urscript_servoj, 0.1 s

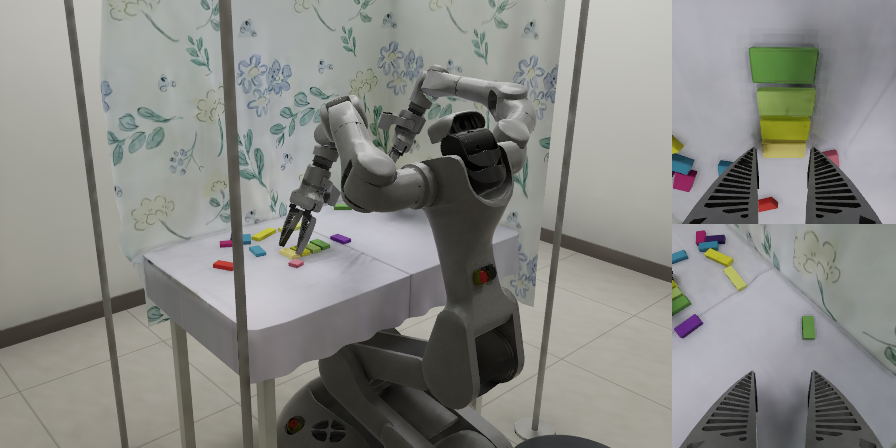R joints 48 -65 -112 -80 42 -50 68, 604 -367 131, 28 32 -91, 76 -65 0, 70. L joints -49 -22 145 -60 -58 54 -78, 516 75 30, 0 47 -88, -100 -1 -1, 68. Camera -963 1163 765, 72 -61 -34, -65 -76 0
servoj([0.8417, -1.1426, -1.9475, -1.3892, 0.7386, -0.8705, 1.1948]) # right
rq_move(105) # right
servoj([-0.8592, -0.3927, 2.5374, -1.0417, -1.0154, 0.9345, -1.3619]) # left
rq_move(111) # left

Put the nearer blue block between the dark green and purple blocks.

rq_move(104) # right
servoj([-0.8905, -0.4054, 2.5615, -1.0439, -1.0517, 0.9119, -1.3679]) # left
rq_move(109) # left
